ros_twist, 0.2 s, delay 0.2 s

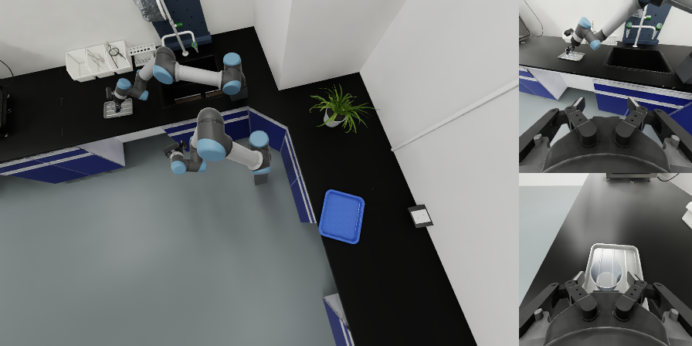R 963 -426 63, 70 -3 -71, -4 -100 0, 85. L 527 121 230, 14 -81 -57, -98 -17 0, 85. Camera 140 763 1468, -7 -23 -97, -95 30 0

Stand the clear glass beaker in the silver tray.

right_twist: {linear: {x: -0.113, y: 0.006, z: 0.111}, angular: {x: 0.00, y: 0.00, z: 0.00}}
right_gripper: {position: 0.085}
left_twist: {linear: {x: 0.000, y: 0.000, z: 0.000}, angular: {x: 0.00, y: 0.00, z: 0.00}}
left_gripper: {position: 0.085}
